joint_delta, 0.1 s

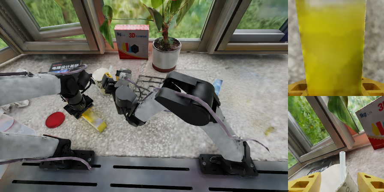R joints 66 135 72 74 42 23, 330 162 160, 91 39 15, 41 -76 -51, 42. L joints -10 75 36 -46 -10 -65, 205 304 34, 12 17 -98, 82 -57 1, 35. Camera -91 -2 560, 60 3 -80, 3 -100 -1

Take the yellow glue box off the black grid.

R498513500503497491499 L500499500500500500494
